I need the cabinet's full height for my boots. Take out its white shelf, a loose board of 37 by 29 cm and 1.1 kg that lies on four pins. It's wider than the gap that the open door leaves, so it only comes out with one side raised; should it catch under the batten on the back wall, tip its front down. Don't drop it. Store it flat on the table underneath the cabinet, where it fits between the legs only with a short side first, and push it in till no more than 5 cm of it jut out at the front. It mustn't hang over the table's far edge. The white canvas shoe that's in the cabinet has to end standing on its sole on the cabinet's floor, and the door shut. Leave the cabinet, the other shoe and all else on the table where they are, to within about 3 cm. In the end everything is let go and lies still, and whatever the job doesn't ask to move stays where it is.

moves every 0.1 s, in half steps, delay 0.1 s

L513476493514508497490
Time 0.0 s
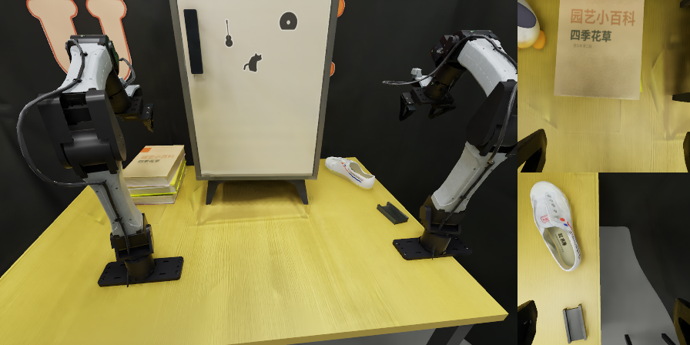C529 R628561453495587549599499512098 L406565429498588547600497509098

L523452486526518497490
L534428479539526496485
L542412478549532495490
L548410481551536495485
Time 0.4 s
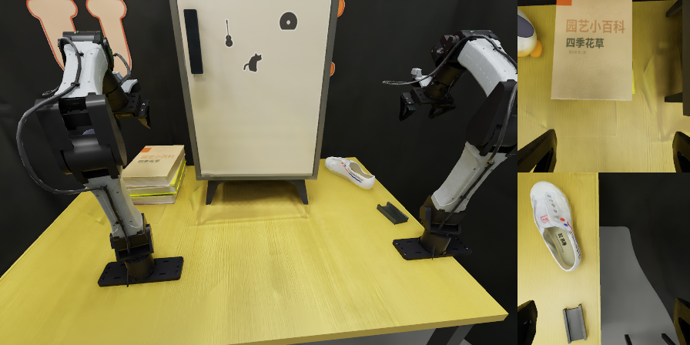C529 R628561453495587549599499512098 L408558426503581558600494502079

L552410483549538495489
L554410485549540495485
L554404485553540495490
L556396483555542495485
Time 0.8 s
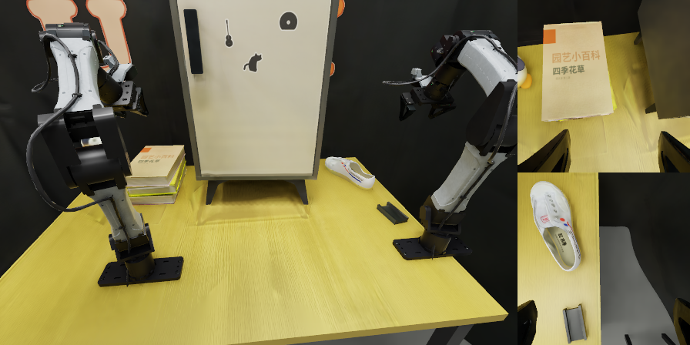C529 R628561453495587549599499512098 L413549423516568572599490487059

L560390478557542498490
L564392478555544495486
L568398479553546495491
L572402479547550493500
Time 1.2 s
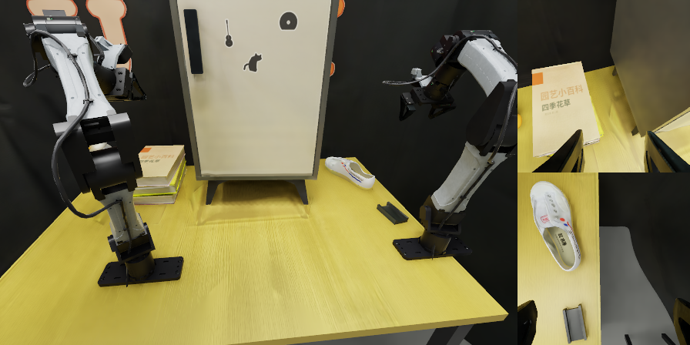C529 R628561453495587549599499512098 L419536421530548582595491470040

L574406479543552490500
L576406483541554490500
L574412485539554488500
L572418487535554487500
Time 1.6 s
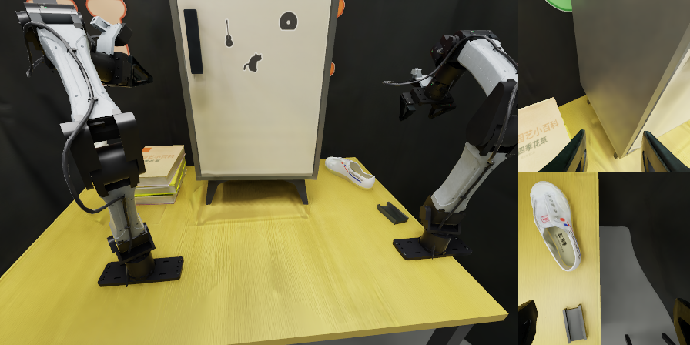C529 R628561453495587549599499512098 L429524419551532580585492449040

L574420485536554485500
L576420481533554487500
L574424481532552485500
L578428480529550487500
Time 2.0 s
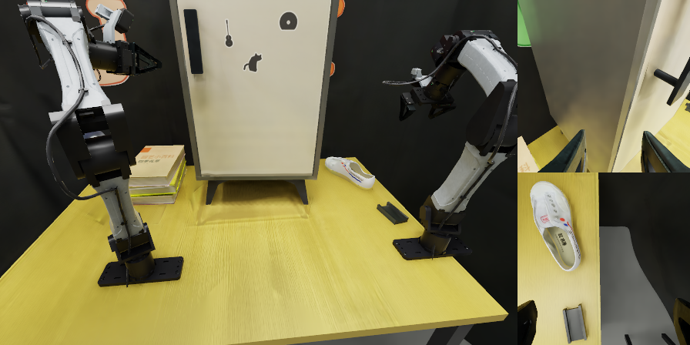C529 R628561453495587549599499512098 L438515421572518567569495428040

L580440480517546486500
L578464480502540484500
L568478485491532487500
L555488487487524489500
